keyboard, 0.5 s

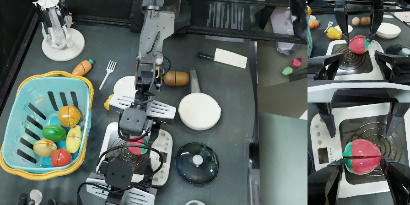R -32 697 300, -13 88 -46, -97 -2 25, 48. L -45 703 253, 24 38 89, 97 -1 -25, 69. Camera 773, 1 86 51, 100 -1 0

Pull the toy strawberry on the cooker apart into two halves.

R> a1 x43 L> d1 f1 w1
